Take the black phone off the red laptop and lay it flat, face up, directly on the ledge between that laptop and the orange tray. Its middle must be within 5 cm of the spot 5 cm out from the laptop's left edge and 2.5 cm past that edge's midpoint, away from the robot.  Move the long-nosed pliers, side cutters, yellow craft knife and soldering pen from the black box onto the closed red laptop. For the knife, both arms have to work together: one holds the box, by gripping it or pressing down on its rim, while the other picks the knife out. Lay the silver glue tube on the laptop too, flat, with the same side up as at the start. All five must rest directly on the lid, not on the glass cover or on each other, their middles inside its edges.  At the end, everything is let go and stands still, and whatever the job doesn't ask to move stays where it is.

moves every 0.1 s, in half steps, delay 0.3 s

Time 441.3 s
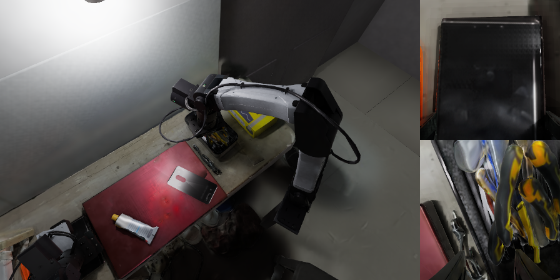C561 R499668350496598517593497535040 L406689265470586542581500559079

R491490524499502504500
R491490524
R491490524497502503500
R491490521
R486488517
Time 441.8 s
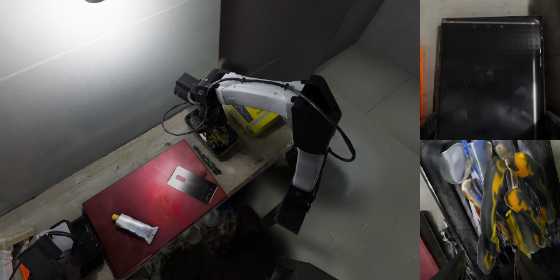C561 R501669354497599516595497532040 L406689265470586542581500559079

R484488510
R484488507501498506500
R484490507501498506500
R485490509
R487492507
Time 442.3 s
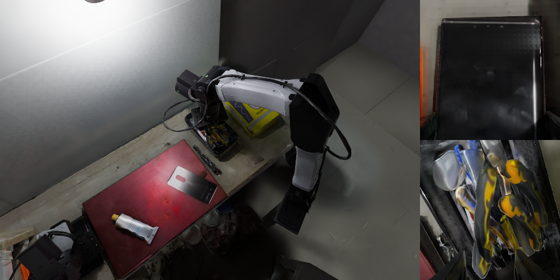C561 R502669356498599515595497531040 L406689265470586542581500559079

R492496504
hold
hold
hold
L500500500500500500514
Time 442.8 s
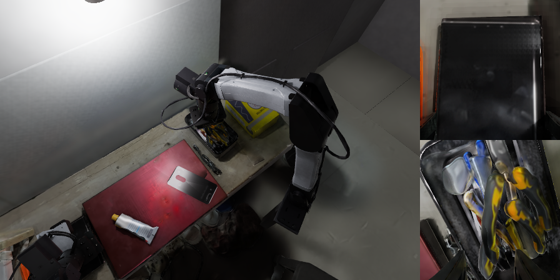C561 R500668357496599515595499531040 L406689265470586542581500559079

L500500500500500500507
hold
L502500504
L502500507
L503500505
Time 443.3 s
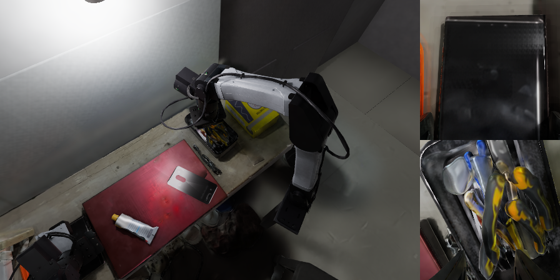C561 R500668357496599515595499532040 L405689264469586541580500560087

L503500505
R499516504 L503478505
R495534506 L503456505
R498548506 L499432507
R508558496 L490406515505500507500
R516560490495500493500 L490382512510500510500
R518560487493500492500 L488358508516500515500
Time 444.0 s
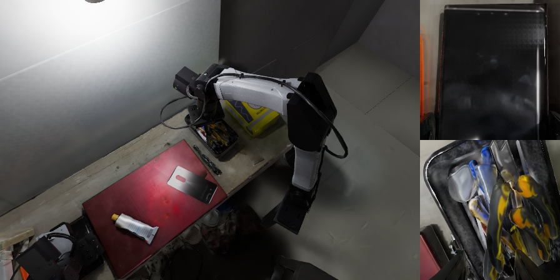C561 R498669359493598517595501531040 L407689262472588538580499560086

R518550487495500493500 L484352513519502521500
R518538487495500493500 L491364505521502522500
R518528487495500493500 L501388496516502518500
R516522487495500493500 L510412485512504514500
R516522487495500493500 L509430482510504510500
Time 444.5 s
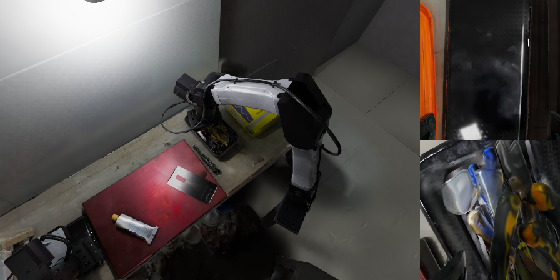C561 R497676359493598517595501531040 L411679258475591535579498561086

R516522487497500495500 L506440487510504510500
R514520488497500495500 L500444490510502510500
R513516490 L498444493508502512500
R507508495 L495444493508502512500
R504506495 L495444493510504513500
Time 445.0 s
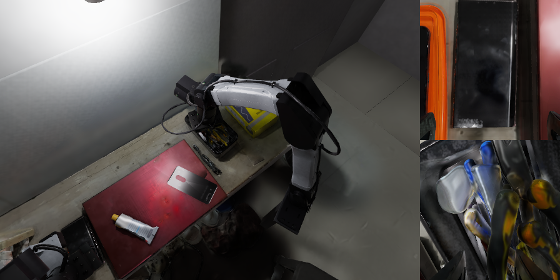C561 R498677359495599516595500531040 L415671254474589537579498561086

R501502498 L495444493510504513500
L495444493510502513500
L491444498510504513500
L488448503508504512500
L485452506508504512500
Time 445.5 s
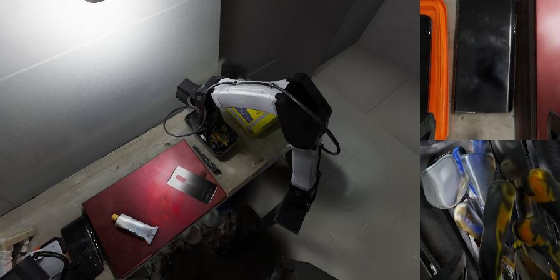C561 R500679358496599515595499531040 L418669250474589537579498561086

L487454507508504512500
L485454509510504513500
L485454509510504513500
L485458509508504512500
L488470508507502508500
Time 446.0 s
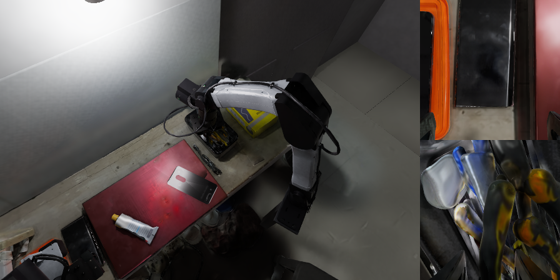C561 R500679358496599515595499531040 L418668249474589537579498561086

L491482508503502505500
L491486508
L491486508
L494488508
L496494505
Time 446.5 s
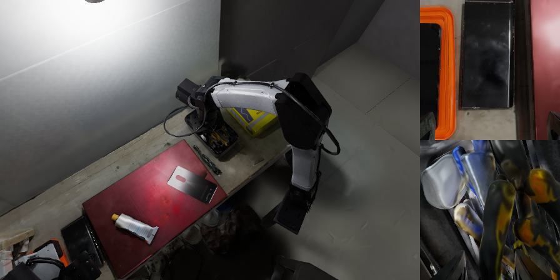C561 R500679358496599515595499531040 L417664250471587539580500560086

hold
hold
hold
hold
hold
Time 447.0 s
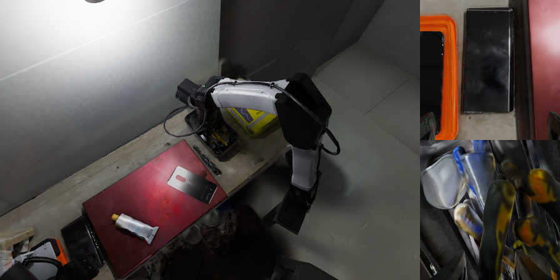C561 R500679358496599515595499531040 L416663250470586541580500560086

R500498500500500500466
R500498500500500500466
R499498502500500500486
R500498500500500500490
R499498502500500500490
R500498500500500500490
R499470502
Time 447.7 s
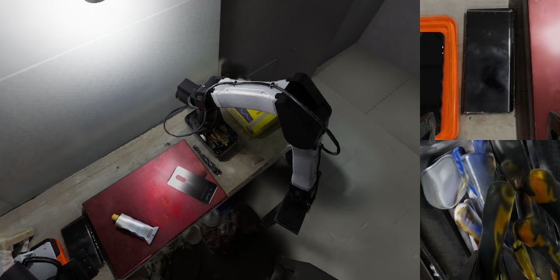C561 R500679358496599515595499531017 L416662251470586541580500560086

R499442502
R493418505
R482402513508500509490
R480420515508500512490
R482440513508500512490
R486458512508500509490
R487464510507500508490
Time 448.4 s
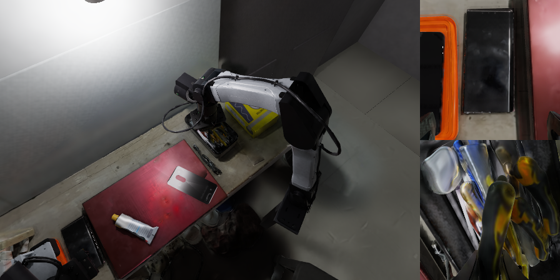C561 R501672357500599512595496531017 L416662251470586541580500560086

R488464511507500508490
R488464511507500508490
R491472508507500508490
R493480505503500505490
R497488503
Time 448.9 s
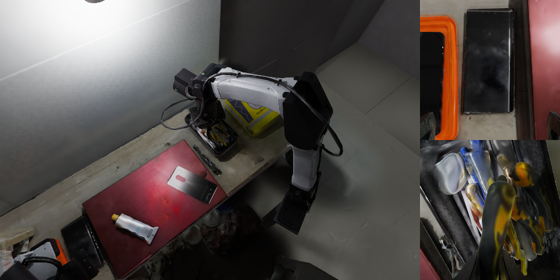C561 R500669357499599513595497531017 L416662251470586541580500560086

R499496502
hold
hold
R486500473500492500490
R470502448500482500490
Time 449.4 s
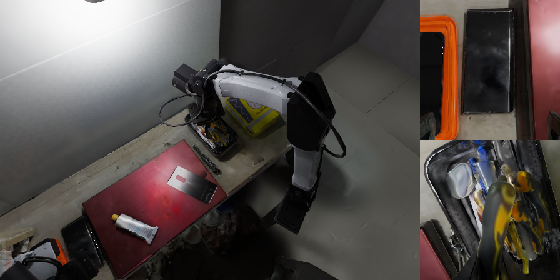C561 R499666358496599515595499531017 L416662251470586541580500560086

R475502452500484500490
R471506441498480499490
R469510437500478497490
R463512424500474497490
R474512440500480497490
R475512444500480497490
R472512439500478497490
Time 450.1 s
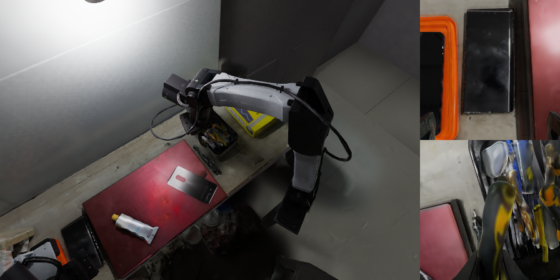C561 R492665347493599515590500543017 L416662251470586541580500560086

R464512427500474497490
R469512442500478497490
R467514445500478497490
R461516440500478497490
R454518427498474496490
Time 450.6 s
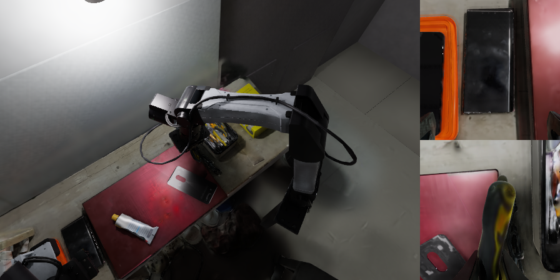C561 R486664334491599514582500557017 L416662251470586541580500560086

R465526444498478493490
R467534445498478490490
R465536438498476490490
R455534425498472490490
R468534438498478490490
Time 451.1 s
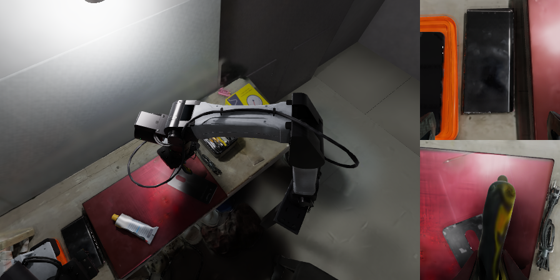C561 R478662322486598513572501569017 L416663251470586541580500560086

R468534441499478492490
R465534436499476492490
R456534424499472492490
R468536438498478490490
R468538441498478490490
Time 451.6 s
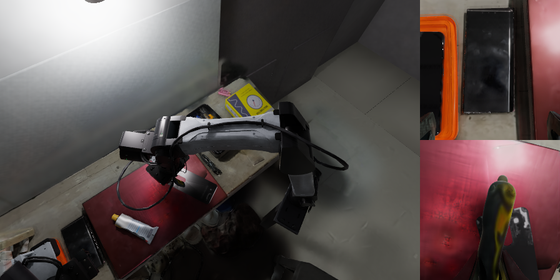C561 R471662311484598511561501579017 L416663251470586541580500560086

R465536436498476490490
R458536428499474492490
R470538435499476492490
R475550444498480490490
R480556458498482490490
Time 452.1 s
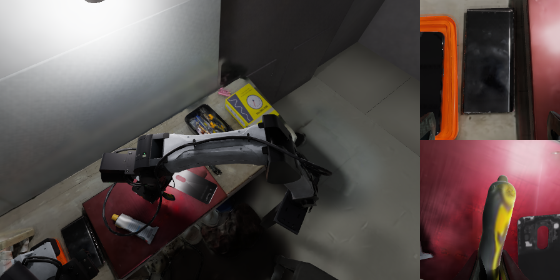C561 R463662299483598509549500587017 L416663251470586541580500560086

R480560461499484489490
R484558462499486489490
R488558470499490492490
R496558479499492492490
R497558485498496493490
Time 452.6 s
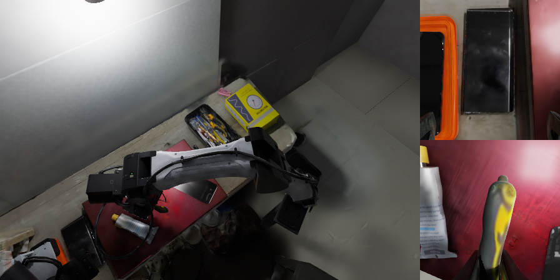C561 R458665290482598508538500592017 L416663251470586541580500560086

R503566487499496489490
R510574488498496486490
R513578487500496484490
R516578487498496483490
R516572487498498483490
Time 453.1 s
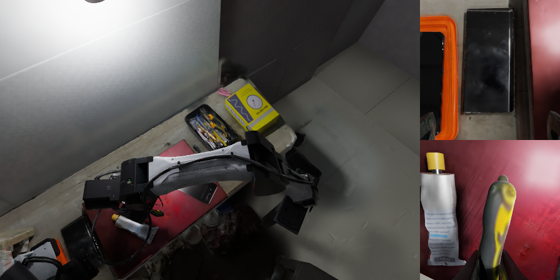C561 R455666288479598507536501593017 L416663251470586541580500560086

R514568488500498484490
R513566487500498484490
R514566488500496484490
R514566488500496484490
R514564488500498484490
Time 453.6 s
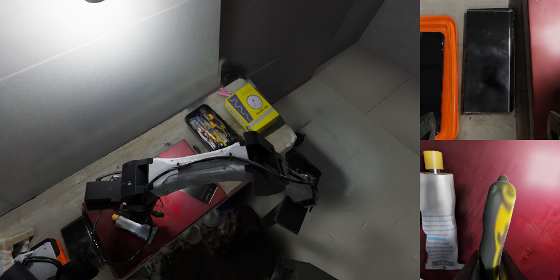C561 R455668288479598507535501593017 L416663251470586541580500560086

R515554491498498486490
R508532493498498493490
R503508497
hold
R500498500500500500514
R500498500500500500514
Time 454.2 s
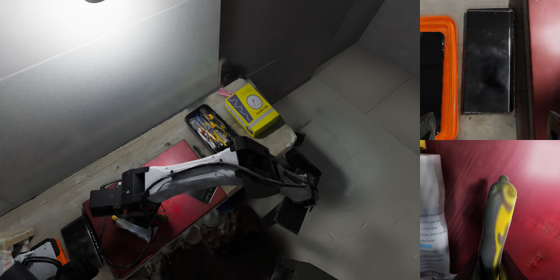C561 R457676286486599507534499594017 L416663251470586541580500560086

R500498500500500500510
hold
hold
hold
R500474500
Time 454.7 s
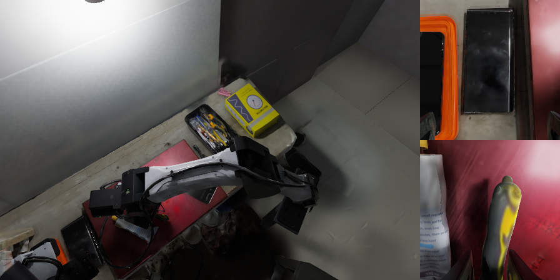C561 R457676286486599506534499594029 L416663251470586541580500560086

R500448500
R496416502
R486398502498500509500
R497422529498504509500
R510450554499510507500
R526466573502512504500
R532466588502514507500
